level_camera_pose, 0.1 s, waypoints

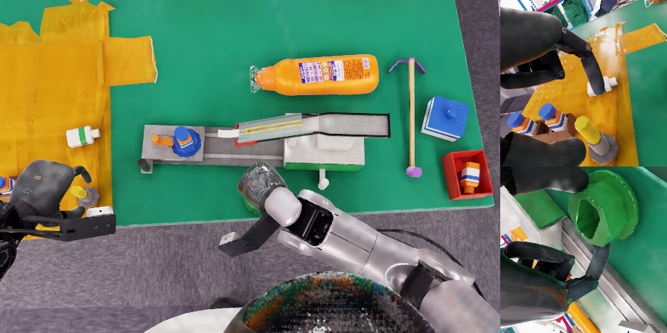R 18 964 172, 13 98 17, -72 -2 70, 48, tips 25 116 128, 35 138 156, 23 95 76, -2 102 77, -25 106 74. L -327 852 160, 16 99 6, -15 9 -98, 46, tips 48 -118 122, 49 -138 149, 20 -97 66, 0 -104 68, -17 -108 66. Camera 985, 0 97 24, 100 0 0
R505741293513598517428498570048t500500500i500500500m500500500r500500500l500500500 L418713290516599506485509402046t500500500i500500500m500500500r500500500l500500500

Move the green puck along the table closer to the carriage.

R505740293513598517427497569068t499491509i500502500 L429718303508600500462504408050t500499499
